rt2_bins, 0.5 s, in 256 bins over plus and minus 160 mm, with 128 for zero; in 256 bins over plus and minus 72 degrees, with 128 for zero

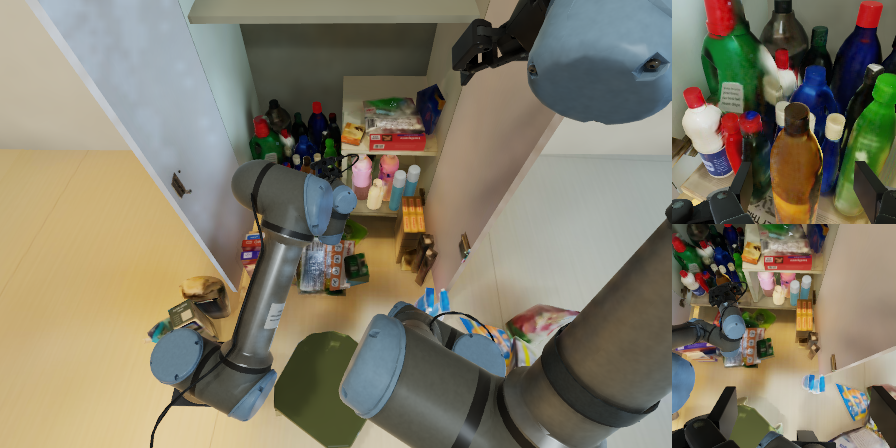R 251 -237 1168, 47 2 -88, 3 -100 -1, 88. L 705 79 441, 79 37 -49, 43 -90 1, 70. Camera -169 -44 1474, 53 3 -85, 3 -100 -2

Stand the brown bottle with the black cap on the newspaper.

0 128 128 128 128 128 128 0 127 127 129 129 128 128 52
